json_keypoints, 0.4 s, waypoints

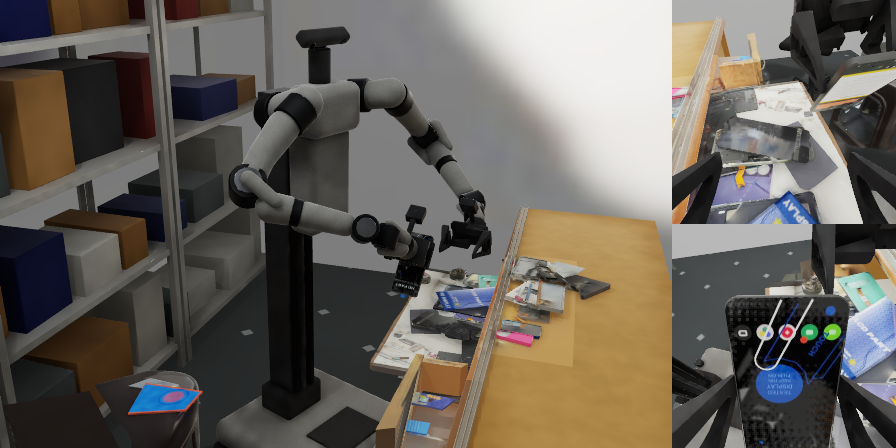R 370 -25 167, -28 80 -53, 96 27 -8, 71. L 430 89 158, 14 -96 -25, -99 -14 -2, 89. Base. Camera 1298 -1429 862, -61 72 -34, 76 65 0
{"right": {"points": [403.2, -121.1, 230.7, 326.7, -37.2, 171.0, 413.7, -12.4, 163.4]}, "left": {"points": [413.5, 204.1, 187.4, 376.3, 81.5, 156.5, 484.3, 96.7, 158.8]}, "base": [0.0, 0.0, 0.000]}

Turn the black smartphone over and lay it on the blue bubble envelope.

{"right": {"points": [413.6, -129.9, 212.8, 369.1, -18.3, 188.6, 418.5, -10.1, 187.3]}, "left": {"points": [384.4, 186.1, 178.7, 343.9, 61.8, 159.8, 453.1, 74.6, 161.7]}}
